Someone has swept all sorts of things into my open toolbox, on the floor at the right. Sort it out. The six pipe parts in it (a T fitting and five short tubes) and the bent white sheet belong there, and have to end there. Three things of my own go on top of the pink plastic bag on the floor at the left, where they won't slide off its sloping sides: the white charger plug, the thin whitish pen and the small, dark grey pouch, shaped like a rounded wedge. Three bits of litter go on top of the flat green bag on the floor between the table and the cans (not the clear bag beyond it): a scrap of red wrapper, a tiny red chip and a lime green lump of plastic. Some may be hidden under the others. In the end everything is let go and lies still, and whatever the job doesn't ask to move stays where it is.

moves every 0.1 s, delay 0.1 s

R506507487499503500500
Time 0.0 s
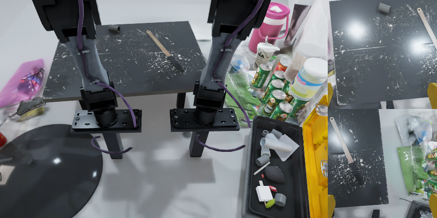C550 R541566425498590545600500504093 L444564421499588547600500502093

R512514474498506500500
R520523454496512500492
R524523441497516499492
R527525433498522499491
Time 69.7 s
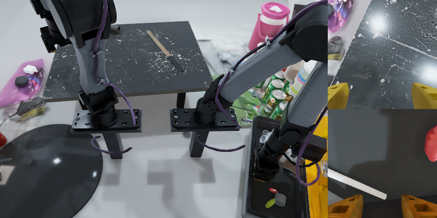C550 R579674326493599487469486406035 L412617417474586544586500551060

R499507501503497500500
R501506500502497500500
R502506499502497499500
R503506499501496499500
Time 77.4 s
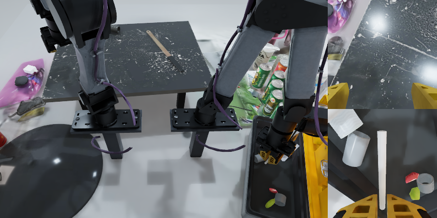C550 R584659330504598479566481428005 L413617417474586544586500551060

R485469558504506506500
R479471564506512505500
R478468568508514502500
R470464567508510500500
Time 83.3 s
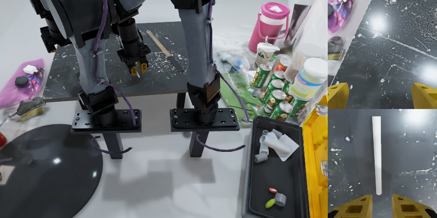C550 R479633404514599498590488541016 L413617417474586544586500551060

R582466485506516496500 L527506476493481490500
R592484481505521492500 L547505466489475489500
R592493479504523491500 L558507456487471489500
R589496479505528491500 L566509452486474493495
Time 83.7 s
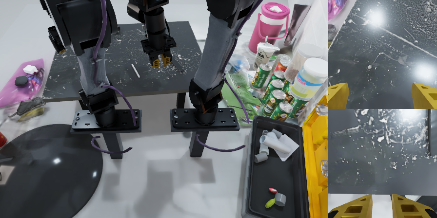C550 R502624399513599501596487523016 L423615415476588540581495558060

R586497479506532491500 L566511449486476497495
R579499479505534491500 L564512451489484502492
R573500478504536491500 L559510455492489507492
R565501478503536491500 L559511460499497509492
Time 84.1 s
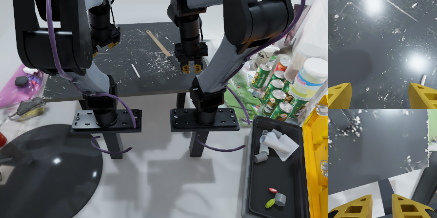C550 R525624394518598500598482491016 L447614408479592534577494563054

R560502477503537491500 L559510468506503511492
R555502476503537491500 L556517476511508509492
R552502476503537491500 L551524484513509508492
R548502476504537490505 L525532497510504508493
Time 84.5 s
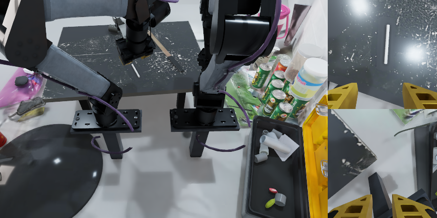C550 R546626386522597491581476447016 L478616397485589542590494544040

R547503476505537489505 L507534510508501506500
R544504474506537487505 L489530516506497506500
R544505472506537486500 L485523516505497505500
R541505470506537485500 L484518512503498507500
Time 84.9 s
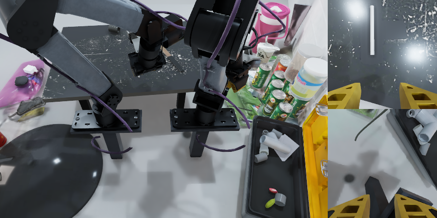C550 R558629376522596482550473418021 L483626397485587546591495540035

R540505468505538484500 L483515507501498508500
R538506466505538483500 L484511503501499508500
R537507464504538482500 L484509501501499508500
R537508461502538481506 L485508500500499508500
